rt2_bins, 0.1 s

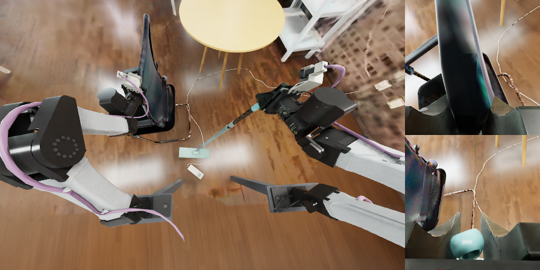R 385 -169 1082, 95 16 -28, 7 -95 -31, 22. L 527 342 972, 96 -22 -17, -26 -92 -29, 19. Camera 134 81 1452, 28 -4 -96, -6 -100 2

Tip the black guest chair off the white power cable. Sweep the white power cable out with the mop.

0 127 139 129 128 128 128 255 128 128 128 128 128 128 255
